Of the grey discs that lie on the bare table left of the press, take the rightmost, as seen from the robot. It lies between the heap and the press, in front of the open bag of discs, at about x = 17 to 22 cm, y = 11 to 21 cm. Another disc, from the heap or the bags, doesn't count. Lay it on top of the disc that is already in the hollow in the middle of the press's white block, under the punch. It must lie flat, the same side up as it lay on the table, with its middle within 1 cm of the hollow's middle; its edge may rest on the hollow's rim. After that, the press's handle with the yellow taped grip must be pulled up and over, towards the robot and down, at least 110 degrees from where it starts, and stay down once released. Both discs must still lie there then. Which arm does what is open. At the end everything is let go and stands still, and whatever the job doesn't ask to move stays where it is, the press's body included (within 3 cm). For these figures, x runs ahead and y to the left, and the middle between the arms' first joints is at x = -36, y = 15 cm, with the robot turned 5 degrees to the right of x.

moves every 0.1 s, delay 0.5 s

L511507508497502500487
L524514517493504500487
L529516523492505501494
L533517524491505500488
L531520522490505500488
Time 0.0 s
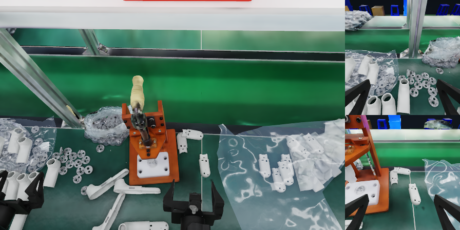C564 R510655273505536593600500495099e516666156 L395652279503534594600501496099e379666165

L532519522491505500494
L531519522492505500488
L533520522491506500487
L532520521490506501494
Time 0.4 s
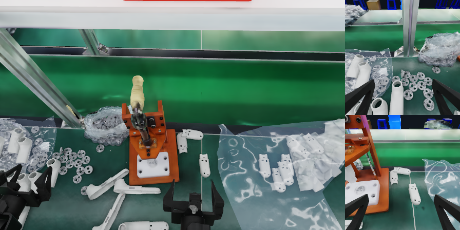C564 R510655273505536593600500495099e516666156 L402657286506543590600502493080e381667172

L530520521492505501494
L530522520492504500493e505493528
L528524517492504500500e503492526
L521516511495505501500
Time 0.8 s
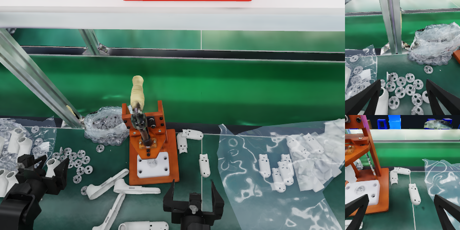C564 R510655273505536593600500495099e516666156 L413664294511553584599501487060e386666183

L515515508495503500500
L515515507496503500500
L518513508496503499500
L517511506497502499500
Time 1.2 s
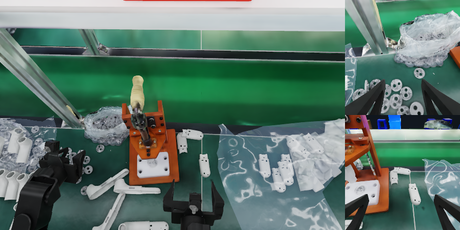C564 R510655273505536593600500495099e516666156 L423671301514560578598501482053e389664192

L515508505498502499500e498495512
L514508504497503500500e495495511
L511506504498504502500
L503506505
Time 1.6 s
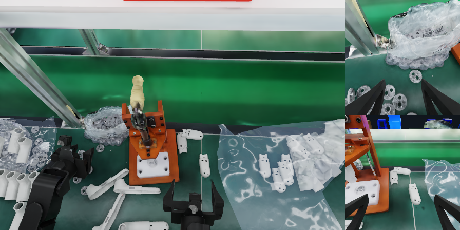C564 R510655273505536593600500495099e516666156 L426676304514564576598502480053e390662197

L505508504
L507507503498501500500
L507504502
L505502501e496497506
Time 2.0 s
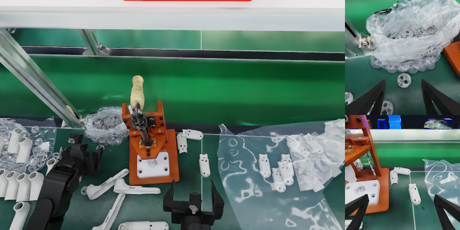C564 R510655273505536593600500495099e516666156 L431678306517565574598500478053e391661200

L504501501e495497506
L505500501
hold
hold
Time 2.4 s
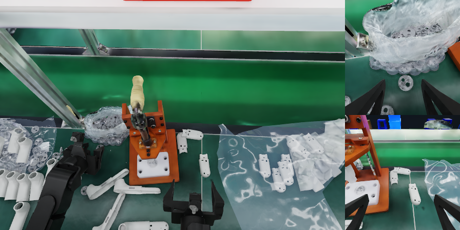C564 R510655273505536593600500495099e516666156 L431680307516566573598500478053e391661201

hold
hold
hold
hold
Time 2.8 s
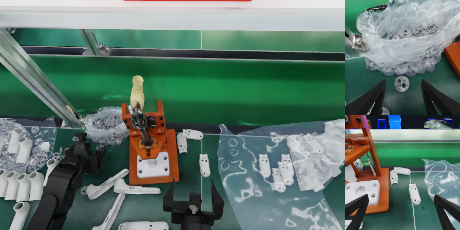C564 R510655273505536593600500495099e516666156 L433680307517566573598499478053e391660202

hold
hold
L500503501
L500506502
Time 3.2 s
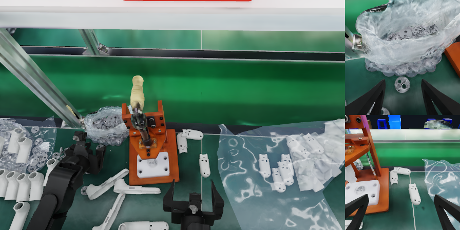C564 R510655273505536593600500495099e516666156 L433680307517566573597500477053e390660203

L499507501
L499507501
L500507502
L500506501e494497504
L500506501e493497504
L498506502
L499505501
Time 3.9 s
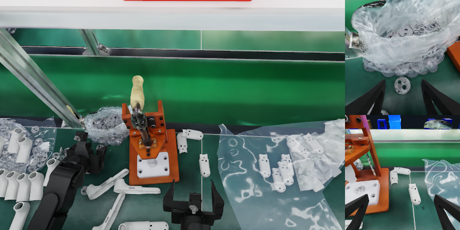C564 R510655273505536593600500495099e516666156 L433682308517566573597500478053e390660203

L501505500
L501505500
L501506499
L501507499
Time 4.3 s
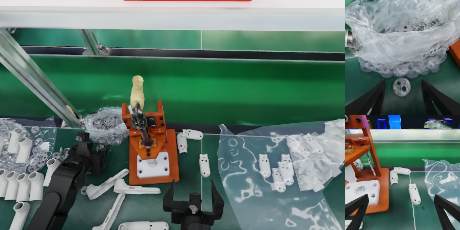C564 R510655273505536593600500495099e516666156 L433684308517566573597500477053e389659204

L502505499
L502503498
L502503498
L502503498
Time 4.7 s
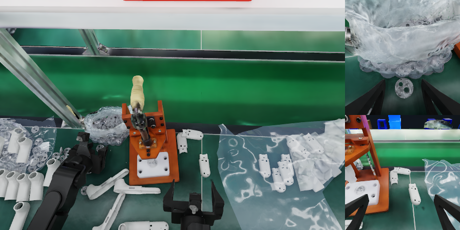C564 R510655273505536593600500495099e516666156 L432686309517566573597500477053e388659204

L502503498
L502503498
L502503498
L501503498
L501503499
L501502499
L500502499
L500502500499500500495
L500502500499500500495
L499502499499500500491
L498502499499500501491
L499501500500500500491
L499501500500500500491
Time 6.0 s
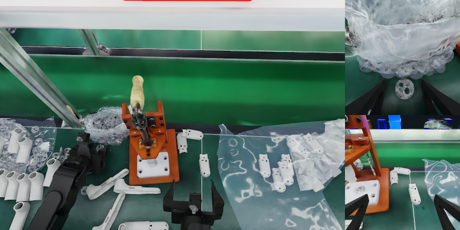C564 R510655273505536593600500495099e516666156 L432686309517566573597500477051e389659204

L499501500500500500491
L499501500500500500491
L499501499499499500491
L499501499499499500491
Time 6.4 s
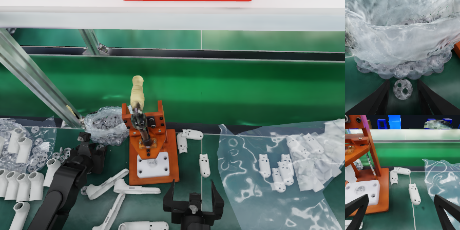C564 R510655273505536593600500495099e516666156 L433686309518566573597500476039e389659205

L499501499500500500491
L499501499500500500495
L499501499500500500495
R494486501498499500495 L502494497500500500495
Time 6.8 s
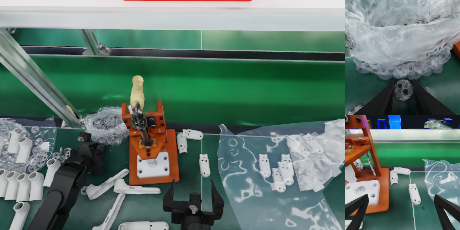C564 R510655273505536593600500495099e516666156 L433686309518566573597500477026e389659205

R489472502497498500495 L504487495500500500505
R485453507501497500500 L507481493
R483448507502497500493 L510477492503501499500
R483453505501497500495 L513472493505502500500
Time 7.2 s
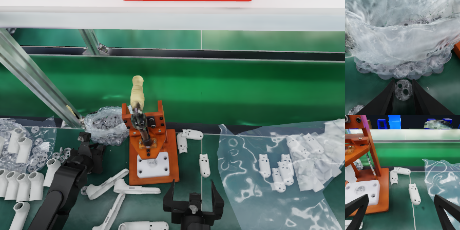C564 R510655273505536593600500495099e516666158 L433686309518566573597500477026e389659204

R482456504500497501500 L514471494506503500500
R482454506501497501494 L518473491506504499500
R482453507501497501495 L519476488505504498500e498502495
R482456507500497501500 L521477487505504498500e498502495
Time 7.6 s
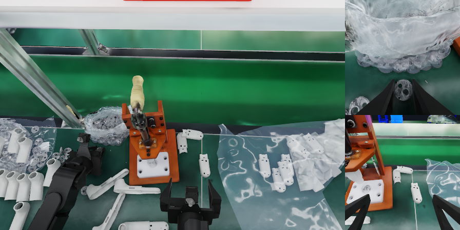C564 R507647274503544590600499497091e516666165 L433685305517569570598499478026e389659203

R482457508500498500492 L522478486506505498500
R481458509500498500495 L521480485507505498500
R480458510500497501500 L522483482506505498500
R482461513502497501492e553460552 L522482482506505499500
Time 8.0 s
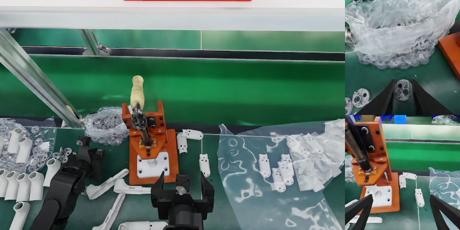C564 R501633276499550587600500501083e514664180 L437680301518567572597500476026e389661201

R488475509501498501495e624413560 L515482491506503499500
R500480508498498488494e632368568 L517482490506504498500
R495475511496498489500 L520481487506504498500e498501496
R483467516498496493495 L524481481506505498500e499502493
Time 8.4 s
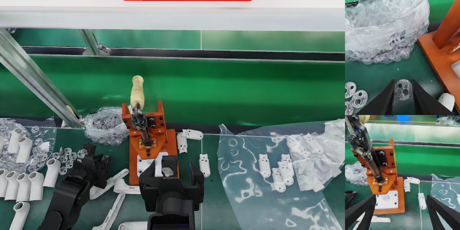C564 R496619279498554584600500503077e521654198 L443678295523565572595499470026e389662198

R488468521499498494493 L525481480507507498500
R490484518494500498494e495450522 L520482483507505498500
R489483526496501497495e490457521 L524485487506504498500
R489480533498501497500 L529486491506504498500
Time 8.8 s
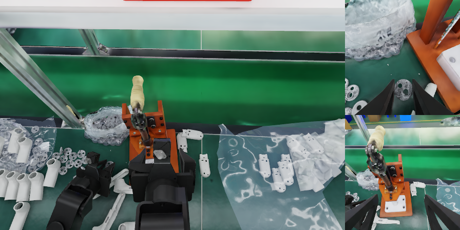C564 R490608282492556582600506506068e548624218 L448676290526562574594499467026e389663194

R489494526496501499500 L526486494505503498500
R490502528496501500500 L526491495503503498500e508499507
R492504533496501500500e489484510 L523494498504502498500e507498509
R494503535496502501500e488480511 L525496500504503499500
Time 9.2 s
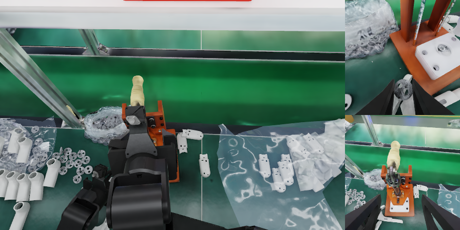C564 R485596290493559580600501509060e551599231 L455674283531558575592500461026e390664191

R499498523499502498500 L516493503
R497504517498502499500 L517490505503501499500
R494507517497500499500 L516489507504500499500
R494507517497500499500e491487506 L516491506503501499500e504495516
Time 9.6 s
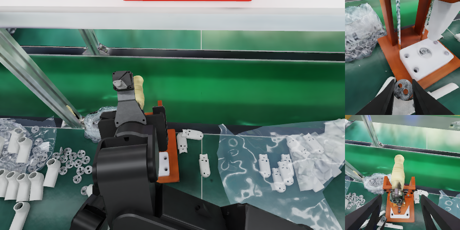C564 R480599301491566575599502510058e547593236 L464673280535555576591500459026e393665191

R497503516e494484505 L515490505503501499500e501494517
R500498514500502498500 L512489506504502500500
R499500511 L507492505503501500500
R495503509 L508493504
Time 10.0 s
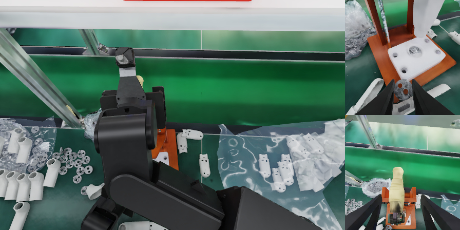C564 R480599309493567574600500509058e544589238 L469675280535554576591499459026e396664192

R495502508498499500500 L508492504
R496503508e495491503 L509490505503501499500e499495514
R498500509e495489503 L510491504503501499500e498494516
R500497507 L508490504503502500500
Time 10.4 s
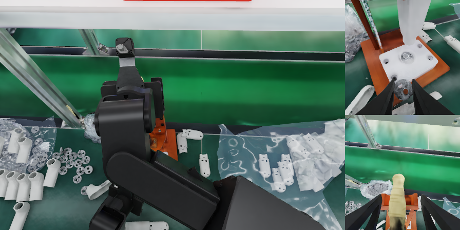C564 R480600314494568573600500508058e542586240 L473675281535553577591499458026e398663195

R500498504 L502491504
R498500502 L501492504
R498499501 L501491504
R498499501 L501491504
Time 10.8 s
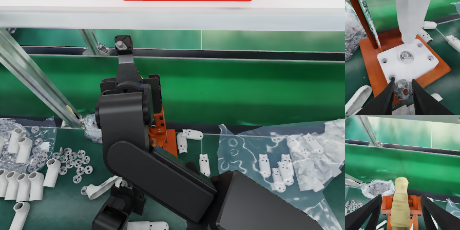C564 R478602316493570571600501509058e541585240 L476675281536553577591499458026e398663197

R498499501 L501491504
R498499501 L501492503
R498499501 L501494501
L501496500
L501497500
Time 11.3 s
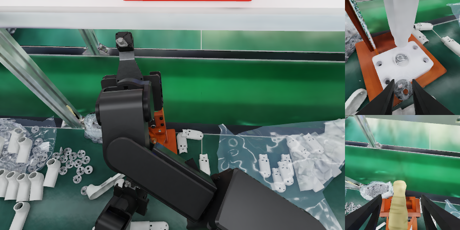C564 R479602317493570571600501509058e541584241 L476675281536552577591499458026e398662199

L500497500
L500497500
L501497500
L501498500
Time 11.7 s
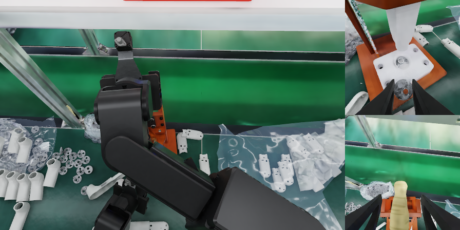C564 R478602317493570571600501509058e540584241 L476674282536552578591500458026e398662199

hold
hold
hold
hold
L503500507
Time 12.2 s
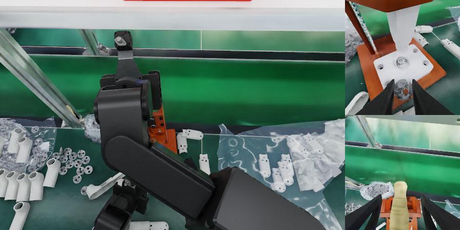C564 R478601317493570571600501509058e540583241 L476673282536551578591500458026e398661200

L506501514
L506504520
L506509518e505491519
L503509512e501493515
L502507510500501503500
L503509507
L502511507
L501509508
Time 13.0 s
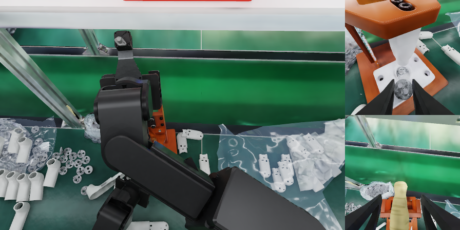C564 R478601317493570571600501509058e540583241 L479672287537550578591498458026e399659204

L502508506e500494510
L502508504e499494510
L501509502
L499512501
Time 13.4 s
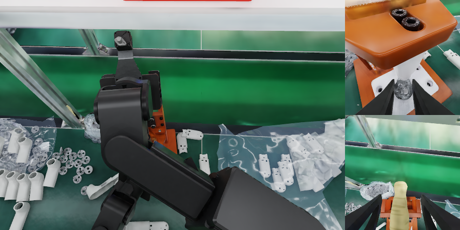C564 R478601317493570571600501509058e540583241 L479672291537550578590500457026e400657209

L498515500
L498512499
L498510499
L499509499
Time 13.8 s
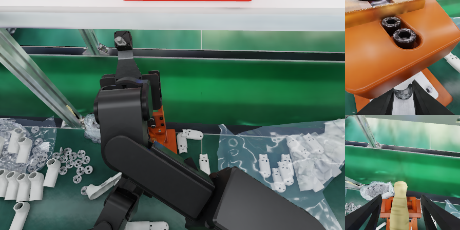C564 R478601317493570571600501509058e540583241 L482672293538549578590499456026e401655212

L499509499
L499509499
L499509499
L499507499
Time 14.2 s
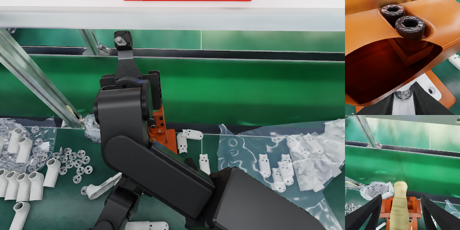C564 R478601317493570571600501509058e540583241 L481673293538549578590500457026e401655212

L499504499
L500503499
hold
L500501499499500500518
L499501499499500500518
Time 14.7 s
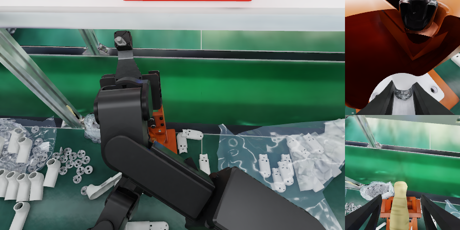C564 R478601317493570571600501509058e540583241 L481675293537551578590500457026e401655212

L500500500500500500511
hold
hold
hold
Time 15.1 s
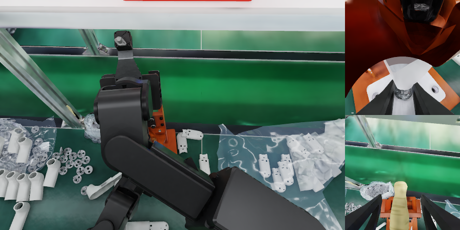C564 R478601317493570571600501509058e540583241 L481675293537551578590500457032e401655212

R499507505500501500495 L496498491
R498514511500501500495 L492495482
R498521513499501499494 L491491475
R500526512 L490489476
R501526507497501500500 L488483477503501499500
R502522502497501500500 L486478476504502499500
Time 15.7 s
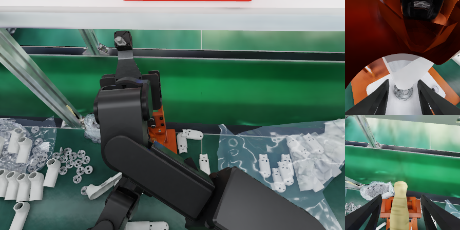C564 R478601318494569572600501508056e539584241 L480675293537552577590500457042e400656211

R501513500498501500495 L484475477504503498500e473502490
R501510499498500500495 L484475480504503498500e474501492
R500509498 L487476483504503498500
R501509498 L495484488503502498500
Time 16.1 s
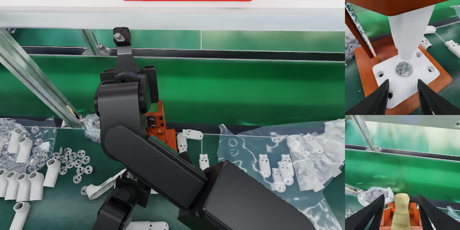C564 R477606323495568573600500508050e537585242 L475674284536553577590499457042e394658206

R501509498498500500495 L496487490502502499500
R501509498498500500495 L494488490
R501508499499500501494 L492487490503501499500
R501505499 L494489491503501499500
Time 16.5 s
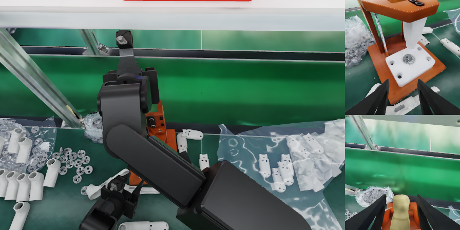C564 R477607323495568573600500508046e536587242 L468667277539550577589500455042e386659203

R501502499 L495490492
R501502499 L495490494
R501502500 L495490493502501499500
R501502500 L495490493
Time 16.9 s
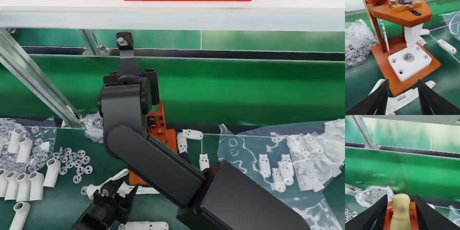C564 R477609323495569572600500508040e536587242 L466664275541549577589499454042e382659202

R501502499 L495492494
R501502499499500500495 L497493497
R500501499500500500495 L498494498
R499501500500500499490 L498495498
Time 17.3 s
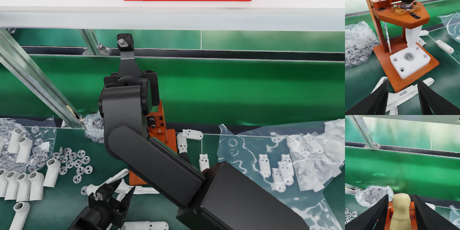C564 R477609323494569572600500508038e536588242 L464662273541548577588499453042e380659201

R499501499500500499490 L498495498
R500501499500500499490 L498497499
R501501500500500499490 L499499499
R501501500500500499490
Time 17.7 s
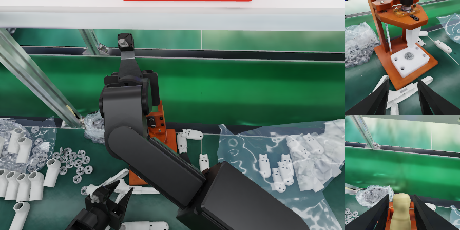C564 R477608323494569572600501508034e537588242 L464661272542548577588499453042e379659200

R500501499500500499495
R500501500500500499495
R500501500500500499495
R500501500500500499505
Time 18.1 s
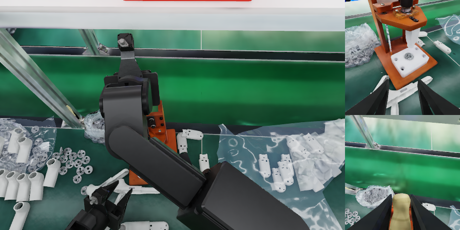C564 R477608323494569572600501508027e537588242 L463660271542547578588499453042e379659200

hold
hold
R501493498503500500500
R500484497506500500500
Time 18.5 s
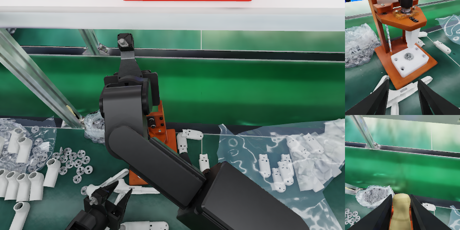C564 R477608323494569572600501508027e537588242 L463660271542547578588499453042e379659200

R500473490511500501500
R501461484516499501500
R502454473518498502500
R503453466520498502500
R503462462519497502500
R503473461517497501500
R503486465512498500500
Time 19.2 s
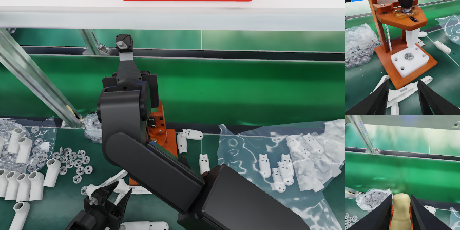C564 R477604321495561579600500506027e539588241 L463660271542547578588499453042e379659200

R503494465511498501500e511512491
R503498462513498501500e511518491
R503502464511498502500
R503507465510498501500
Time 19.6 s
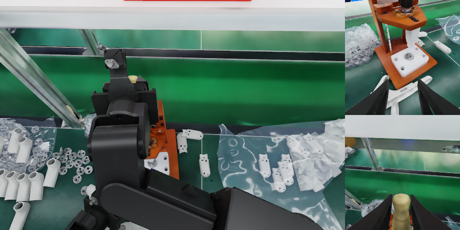C564 R479589309494537593600501506027e544589238 L463660271542547578588499453042e379659200

R503513464512498500500
R502514469508498500500e506531487
R502520472507498500500e505542482
R502523475508499502500
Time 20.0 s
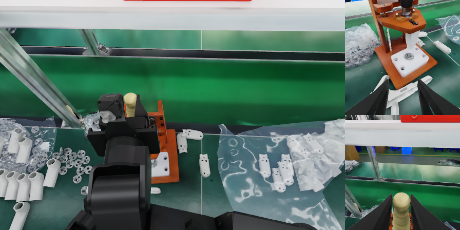C564 R480586296494519598600501506027e548594235 L463660271542547578588499453042e379659200

R502519480505499501500
R501518486504499499500e504533480
R501519489505499499500e503537477
R501520490503499501500
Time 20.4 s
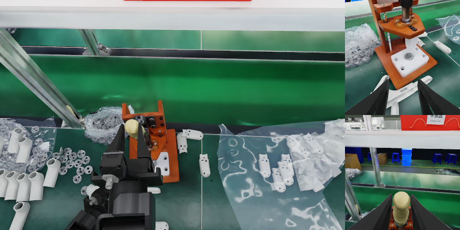C564 R481590284494500600600500506027e550604230 L463660271542547578588499453042e379659200

R500513494502500500500
R499508497e500515489
R499509497501499499500e500516487
R500508498
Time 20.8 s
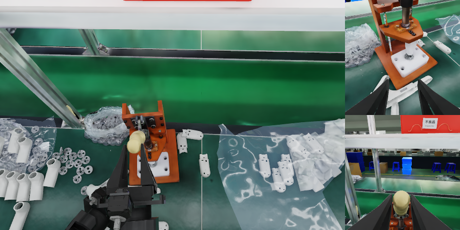C564 R481596277493489599600501507027e550617223 L463660271542547578588499453042e379659200

R500507499502500500500
R500507499
R500508499502500499500
R500507499e499512489
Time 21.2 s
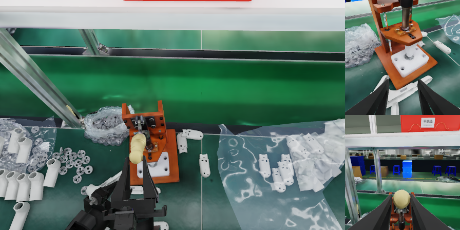C564 R481600275493485599600501507027e550625218 L463660271542547578588499453042e379659200

R499506499e499510491
R500506500
R500502501
R500502501
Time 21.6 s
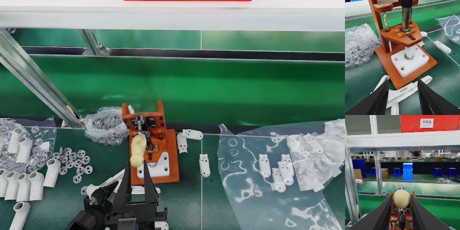C564 R481601274493481598600502507027e550628214 L463660271542547578588499453042e379659200

R500502501
hold
hold
hold
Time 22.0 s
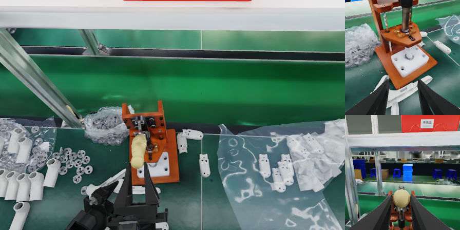C564 R482603273493481598600500508027e551631212 L463660271542547578588499453042e379659200

R500501501500501500533
R500501501500501500533
R499498502501500500522
R499496501
R500496501
R500496501
R500497501
R501488488
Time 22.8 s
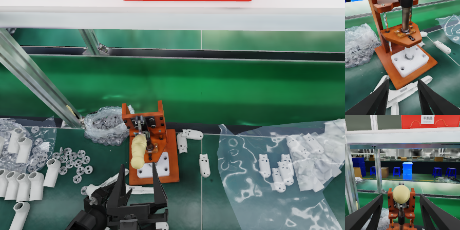C564 R482604273493483598600500507059e550631212 L463660271542547578588499453042e379659200

R503478475
R500470467501498501500
R500467463502497502500e497507496
R499478477502496503500e497507496
R502489489501498505500
R501499496
